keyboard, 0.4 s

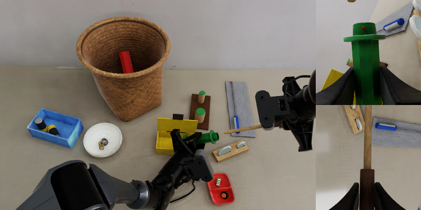R 302 523 368, 7 94 33, -5 -33 94, 15. L 118 655 397, 58 15 80, 40 80 -44, 26. Camera 723, 0 78 63, 100 0 0

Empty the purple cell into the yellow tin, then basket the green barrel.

R> x15 L> a1 f1 w1 x26
